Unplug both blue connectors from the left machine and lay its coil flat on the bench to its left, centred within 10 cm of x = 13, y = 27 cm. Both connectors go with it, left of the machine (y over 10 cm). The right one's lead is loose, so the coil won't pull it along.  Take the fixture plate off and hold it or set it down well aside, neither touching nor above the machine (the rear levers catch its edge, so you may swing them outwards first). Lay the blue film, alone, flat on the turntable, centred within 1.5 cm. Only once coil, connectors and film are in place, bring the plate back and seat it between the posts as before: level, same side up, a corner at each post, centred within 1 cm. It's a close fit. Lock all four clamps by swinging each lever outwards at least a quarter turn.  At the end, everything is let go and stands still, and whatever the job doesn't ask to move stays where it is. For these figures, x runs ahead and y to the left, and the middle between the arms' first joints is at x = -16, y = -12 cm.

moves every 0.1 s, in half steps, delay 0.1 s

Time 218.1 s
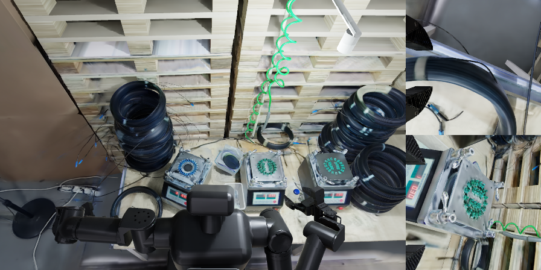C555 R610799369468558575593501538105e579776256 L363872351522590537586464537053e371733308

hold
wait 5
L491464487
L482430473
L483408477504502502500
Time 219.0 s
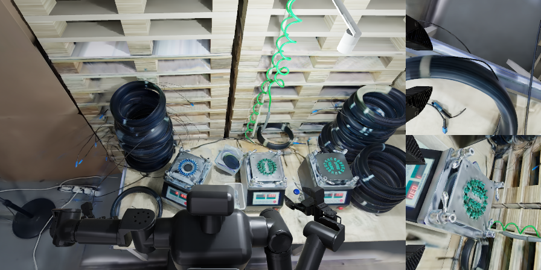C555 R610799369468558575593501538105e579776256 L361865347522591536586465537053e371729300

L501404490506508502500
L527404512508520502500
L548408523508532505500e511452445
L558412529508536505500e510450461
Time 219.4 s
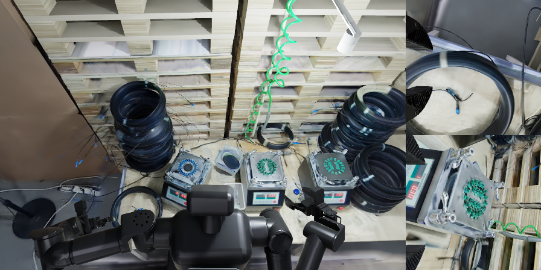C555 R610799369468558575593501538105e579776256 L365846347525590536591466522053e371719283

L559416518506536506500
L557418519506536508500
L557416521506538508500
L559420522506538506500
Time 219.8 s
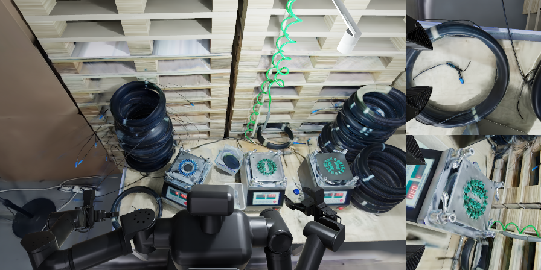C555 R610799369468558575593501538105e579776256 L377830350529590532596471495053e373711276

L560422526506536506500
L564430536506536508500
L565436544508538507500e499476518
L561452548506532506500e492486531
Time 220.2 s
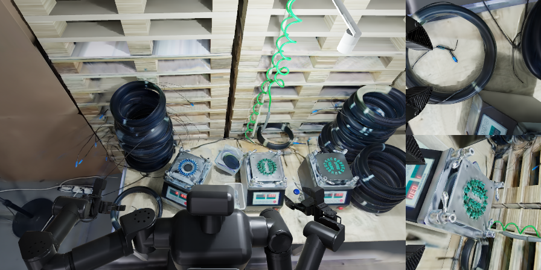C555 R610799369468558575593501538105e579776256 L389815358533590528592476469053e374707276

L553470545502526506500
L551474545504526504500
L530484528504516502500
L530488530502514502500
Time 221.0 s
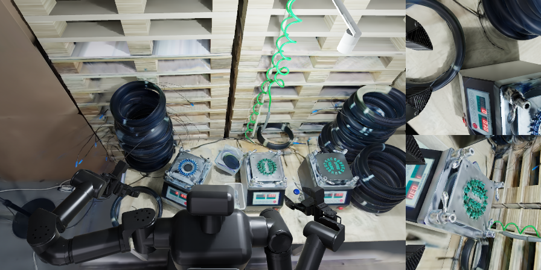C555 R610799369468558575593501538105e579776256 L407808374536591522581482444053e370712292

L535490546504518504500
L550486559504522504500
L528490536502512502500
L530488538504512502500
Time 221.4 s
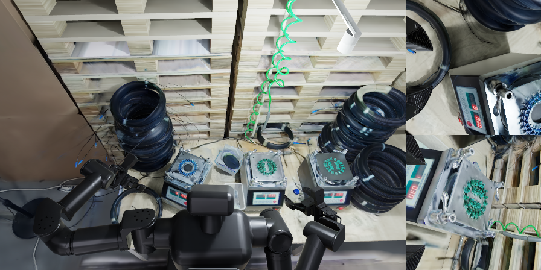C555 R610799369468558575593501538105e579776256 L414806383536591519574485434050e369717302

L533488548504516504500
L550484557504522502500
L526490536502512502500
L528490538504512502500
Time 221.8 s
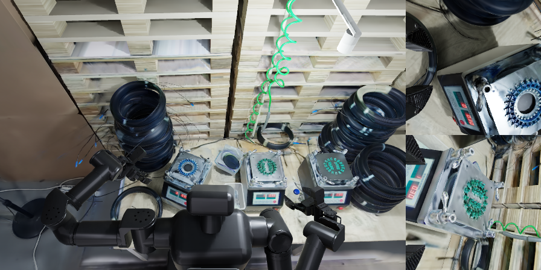C555 R610799369468558575593501538105e579776256 L421805390536592517566487426050e370722311

L535488548504518506500
L550484557504520504500
L530490536502512502500
L528490536502512502495e517526541
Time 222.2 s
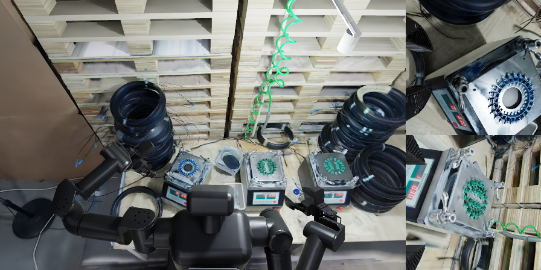C555 R610799369468558575593501538105e579776256 L428803399536592515558491419050e373727322

L535490546502516504495
L551490553504520502500
L528494532502512502500
L528494534502512502500
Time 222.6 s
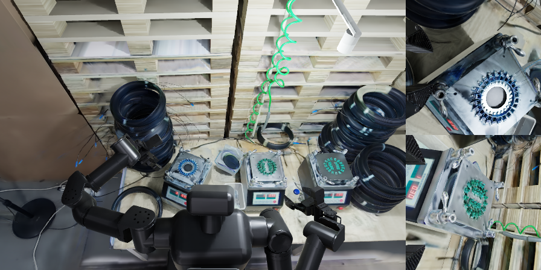C555 R610799369468558575593501538105e579776256 L436801409536593513547494412045e379731334

L535492546502516504500
L547488553502520504500
L528492534502512504500
L526494534502512504500
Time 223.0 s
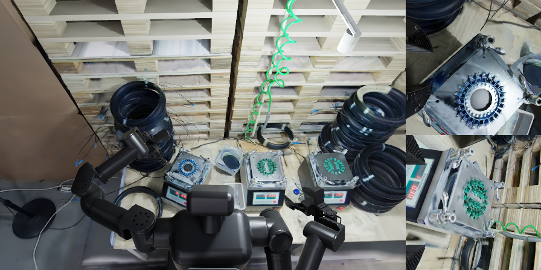C555 R610799369468558575593501538105e579776256 L444799418535593510537496407045e385732343

L535494544502518504500
L547490553504522504500
L526494534502512504500
L530498528502514504495
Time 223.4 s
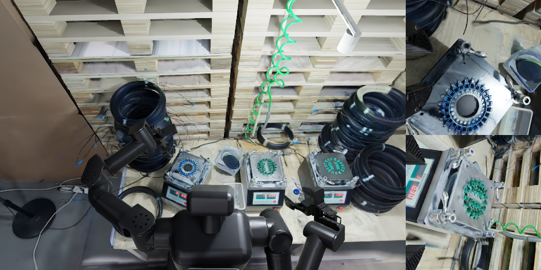C555 R610799369468558575593501538105e579776256 L451798425534594508526499403045e391731351

L544502535504522506495
L552502535504524506500
L554506525502524506500e544510535
L557512521504528506500e546514533
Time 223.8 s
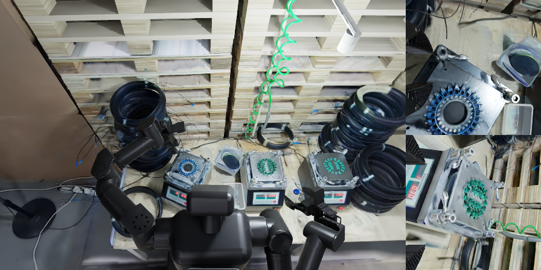C555 R610799369468558575593501538105e579776256 L461797433531595505509503400041e399731359

L551514509502522504500
L544518505502522506500
L555520507504528506500
L546516503502522504500
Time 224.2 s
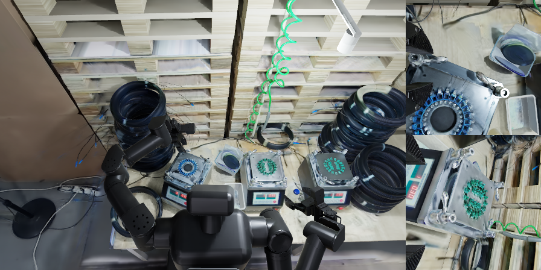C555 R610799369468558575593501538105e579776256 L473801435529596502489506401041e407733364

L540516504502520506500
L542516505504522508500
L548516501502522506500
L522510503502512504500
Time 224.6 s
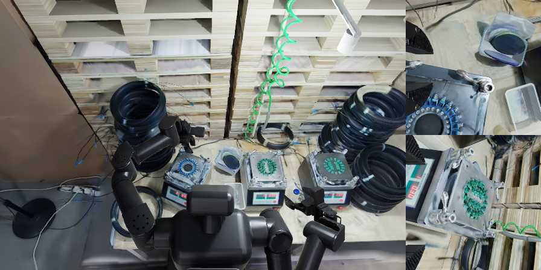C555 R610799369468558575593501538105e579776256 L483804435526597500473507404041e414733368

L514508505502508502500
L520508505502510502500
L522508503502512504500
L516506501500510504500
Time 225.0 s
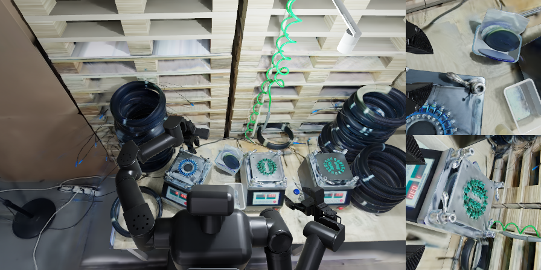C555 R610799369468558575593501538105e579776256 L487805436524597500466508406041e419734369

L512504503500506502500
L508504504502506502500e510510501
L506504502
L512506497500504500500
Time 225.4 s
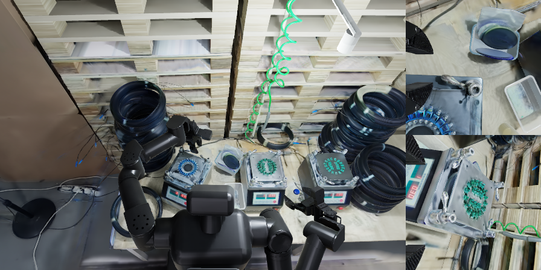C555 R610799369468558575593501538105e579776256 L489806436523597500462509408041e421734370

L512506499500506502500
L508506502
L502504500
hold
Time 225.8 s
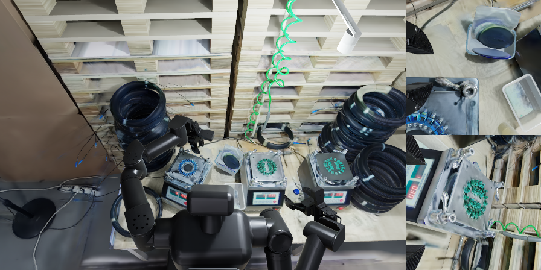C555 R610799369468558575593501538105e579776256 L492806436523597499459509409041e423735371

hold
L496502500
L496502500
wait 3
L498520500
L496538500
L500548498
L504546498
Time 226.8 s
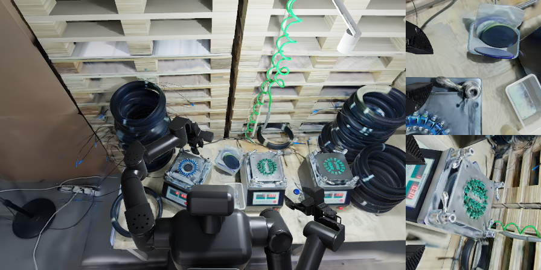C555 R610799369468558575593501538105e579776256 L491811437522598499460509409041e424736370

L518526497
L528512496
L538504502
L544504503
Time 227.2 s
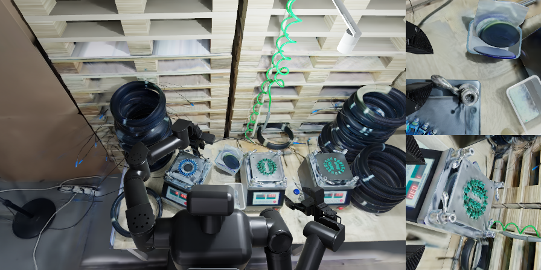C555 R610799369468558575593501538105e579776256 L495815437522598499460508409041e429739371

L542506503
L540506504
L496496502
L452488503
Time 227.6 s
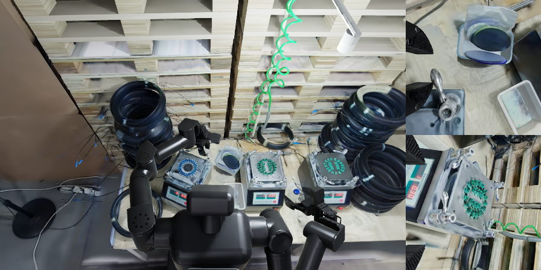C555 R610799369468558575593501538105e579776256 L501816437522597499459508409041e433739372

L448490505
L460490504
L460490500
L446494505e461508486
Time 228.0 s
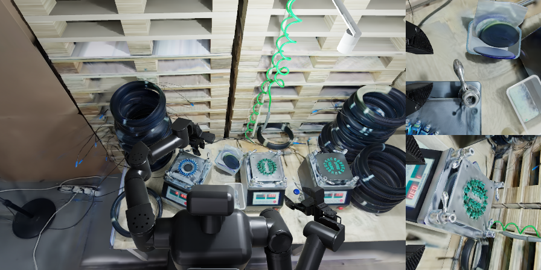C555 R610799369468558575593501538105e579776256 L489815438522598499459508409041e426738371

L450496505e467510488
L466502506
L473502514
L483504521
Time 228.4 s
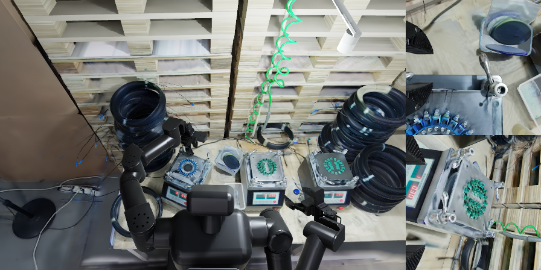C555 R610799369468558575593501538105e579776256 L481815440522598499459508409041e422739369

L489506523
L495506520
L495504516
L495500512500500500485
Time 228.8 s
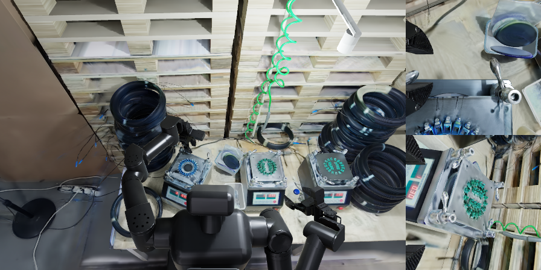C555 R610799369468558575593501538105e579776256 L479816444522598498459508409041e424739370

L495498512500500500485
L493498512502500498489
L493498510
L493500510
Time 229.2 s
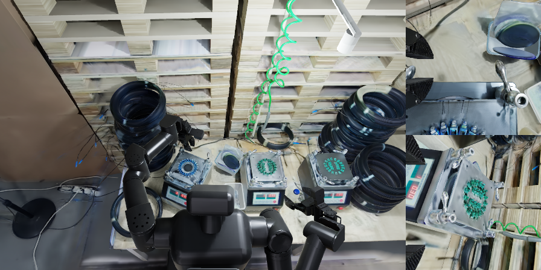C555 R610799369468558575593501538105e579776256 L478816445522597499458508409027e426739370

L493500508
L498498506
L502498504
L502498502
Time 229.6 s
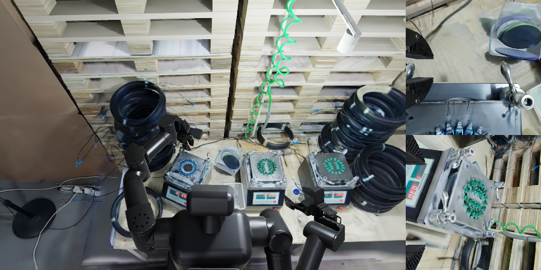C555 R610799369468558575593501538105e579776256 L477817446522597499459508409027e425738370

L502496502
L502496502
L502498502
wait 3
L495456488
L489412477
L486424461
L486464443
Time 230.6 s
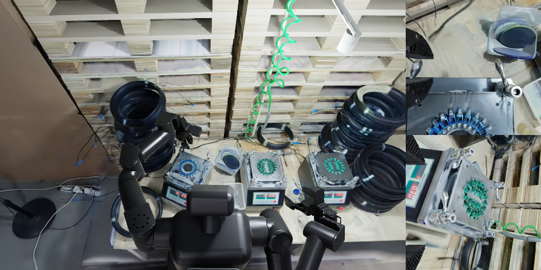C555 R610799369468558575593501538105e579776256 L475804442523597500460510409027e417736368

L486488429
L485498427
L485502427
L483506425e450518461
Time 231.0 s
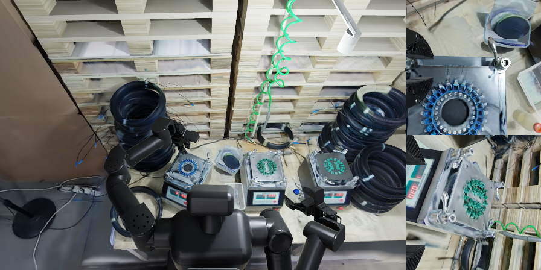C555 R610799369468558575593501538105e579776256 L471803428523597500460509409027e405735362

L491504452e472518476
L493506450
L486504437
L482506427
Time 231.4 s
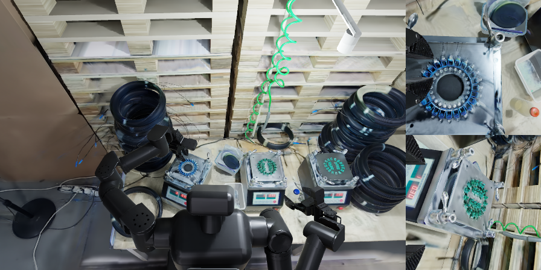C555 R610799369468558575593501538105e579776256 L469803417523597500459509409027e397737356

L491506454
L491506452
L486504437
L483506425
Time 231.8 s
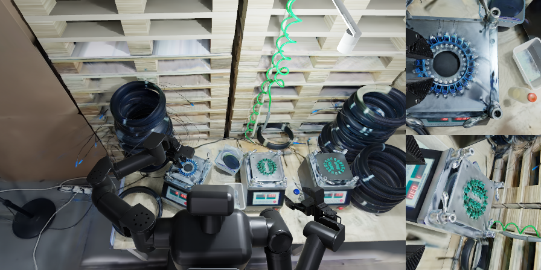C555 R610799369468558575593501538105e579776256 L466803406523597500459509409027e390737349

L491504454
L489512455494500502500e487512479
L482520441490500505500e484514473
L482524435490500503500
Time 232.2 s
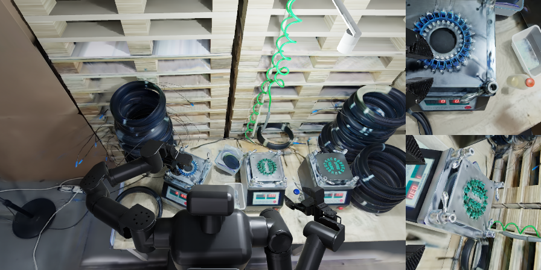C555 R610799369468558575593501538105e579776256 L463805395521598497459506409027e386737343

L481534449490500503500
L481546457490500505500
L480544473492500504500
L479536487
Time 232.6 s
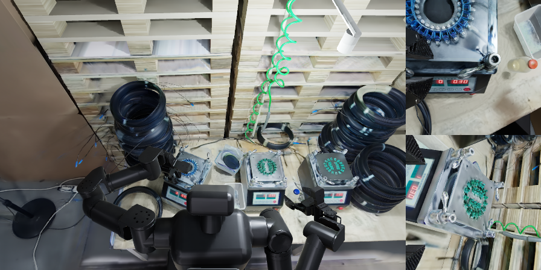C555 R610799369468558575593501538105e579776256 L460811388519598493459501409027e383738340

L472524494
L465520488
L457520483
L467512486
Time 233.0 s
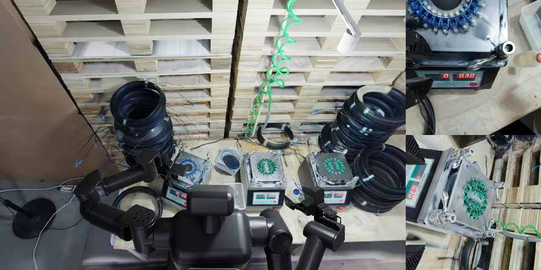C555 R610799369468558575593501538105e579776256 L454815387519598492459501409027e381738336

L473510488
L485506491
L485506491
L485506491
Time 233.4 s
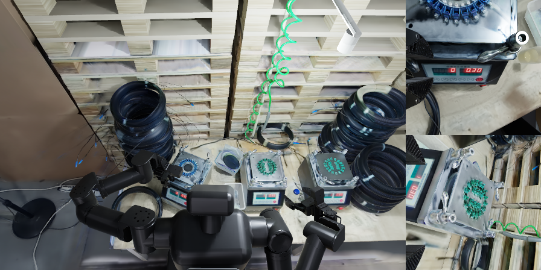C555 R610799369468558575593501538105e579776256 L450815386519598492459500409027e379737332

L485504491
L488504493
L488504493
L487504491
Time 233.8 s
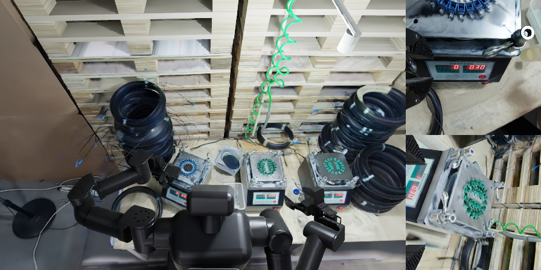C555 R610799369468558575593501538105e579776256 L448816385519598492459500409027e378736331

L488504493
L494504494
L498504496
L498504496
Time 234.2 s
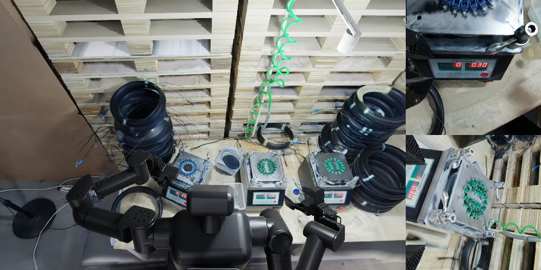C555 R610799369468558575593501538105e579776256 L446816385519598492459500409027e377735329

L498504496
L498504496
L498504496
L498502496
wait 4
L515488485508498498500
L530476472518496497500
L525482476512500497500
L513492489518498497500
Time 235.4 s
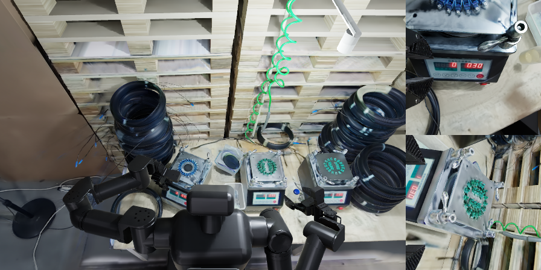C555 R610799369468558575593501538105e579776256 L449814381520598498461506408027e375734326

L506496502532492496500
L507500492534492494500
L507504490532492494500
L505504490530492496500
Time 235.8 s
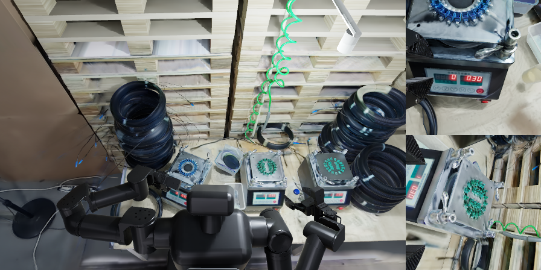C555 R610799369468558575593501538105e579776256 L450813383523595522467529410027e373732318

L507504490530492496500
L505504490532492494500
L505506488532492494500
L505508488530490494495
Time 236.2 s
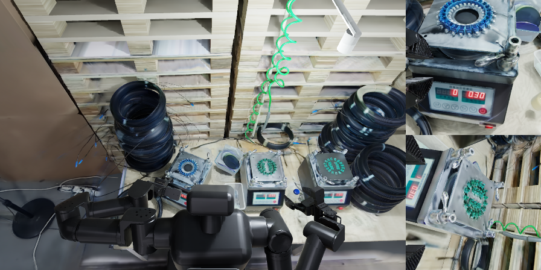C555 R610799369468558575593501538105e579776256 L451812384523583551476556421027e371732312

L507510488530490494495
L507510488530492494500
L509512485528492494500
L507512490530492494500
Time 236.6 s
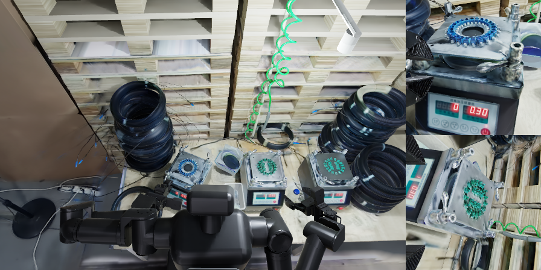C555 R610799369468558575593501538105e579776256 L451812384522568570483573434023e372737310

L507512492530492494500
L504514492530490496500e519560485
L506512496532492494500e523564479
L502514494530490494500
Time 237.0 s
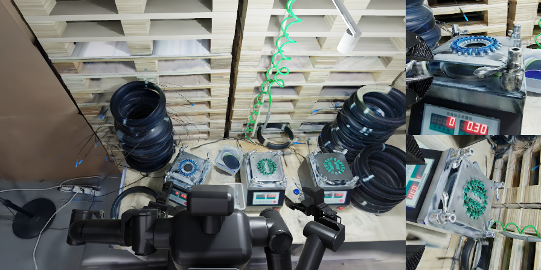C555 R610799369468558575593501538105e579776256 L452812384519544588491590457022e376749308

L500508500532490496500
L504508502532490494500
L500508504532490496500
L502506508534490496495
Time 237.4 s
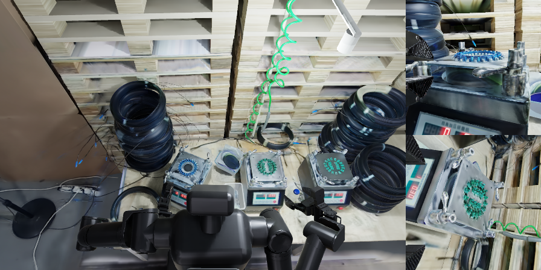C555 R610799369468558575593501538105e579776256 L452812385513520597496598480022e382760304

L503508510534490494495
L501508518520492497500e531540476
L499506522508496500500e517522487
L501500520
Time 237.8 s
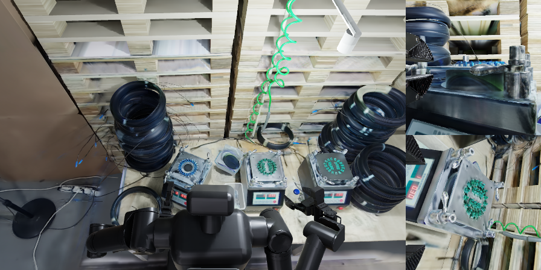C555 R610799369468558575593501538105e579776256 L453814388509504600499600496018e387768301

L501502516504498500500
L503500516
L503496516504498498500
L501496516
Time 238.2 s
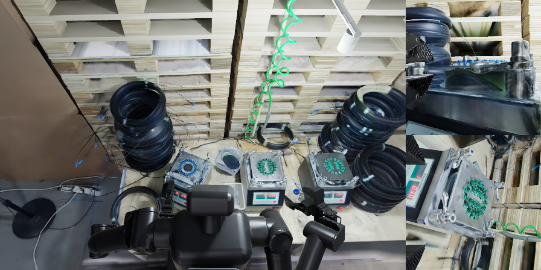C555 R610799369468558575593501538105e579776256 L453814390508503600500600497018e389770301

L503498516504500500500
L503496514
L502496508
L502496504
